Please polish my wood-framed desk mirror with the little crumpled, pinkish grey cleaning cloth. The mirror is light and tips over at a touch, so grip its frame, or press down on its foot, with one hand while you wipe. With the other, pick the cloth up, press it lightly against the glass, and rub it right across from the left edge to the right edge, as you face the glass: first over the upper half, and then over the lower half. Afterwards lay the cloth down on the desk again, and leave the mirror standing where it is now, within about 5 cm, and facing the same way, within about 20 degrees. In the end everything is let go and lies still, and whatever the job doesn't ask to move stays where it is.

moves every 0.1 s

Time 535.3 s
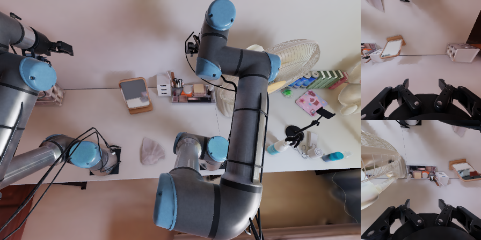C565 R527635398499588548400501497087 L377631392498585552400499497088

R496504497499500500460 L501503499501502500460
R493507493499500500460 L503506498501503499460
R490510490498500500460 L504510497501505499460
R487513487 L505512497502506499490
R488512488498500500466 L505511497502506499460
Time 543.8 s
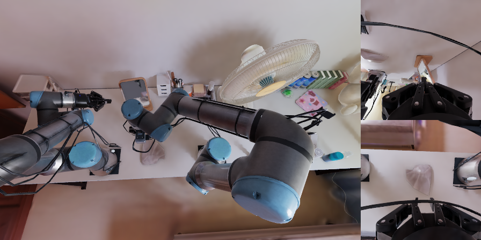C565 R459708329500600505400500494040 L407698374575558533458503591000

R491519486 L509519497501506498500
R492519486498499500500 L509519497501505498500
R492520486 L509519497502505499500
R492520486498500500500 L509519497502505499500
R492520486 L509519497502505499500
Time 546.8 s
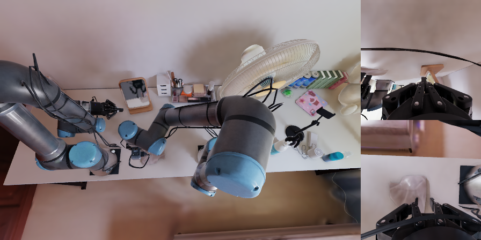C565 R451730314500600500400500493040 L417720372582553522474500596000

R500504497 L502504500500501500500
R499504497 L502504500
R499504497 L502504500
R499504497 L502504500
R500504498 L501503500
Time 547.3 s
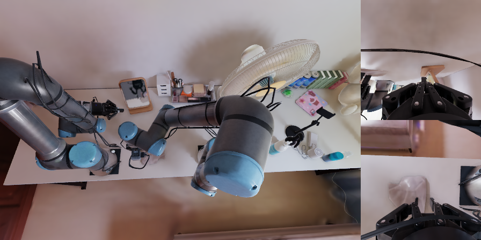C565 R451731313500600500400500493040 L418721372582553522474500597000

R500503498 L501502500
R500502499
hold
hold
hold
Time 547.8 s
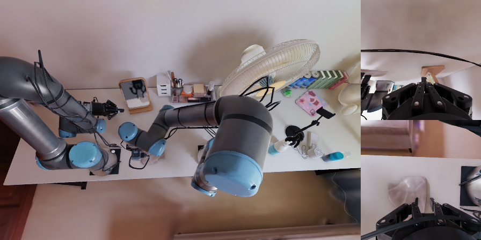C565 R451732313501600500400501493040 L418722372582553522474500597000

hold
R501501499
R502501499
R502501499
R503501499500499501500
R503501499
R502501500
R502501500
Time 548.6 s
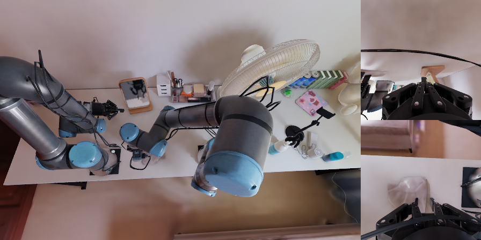C565 R452733312500600500400500493040 L418722372582553522475500597000

R501502501
R500502501
R500503501
R500503501
R500503501
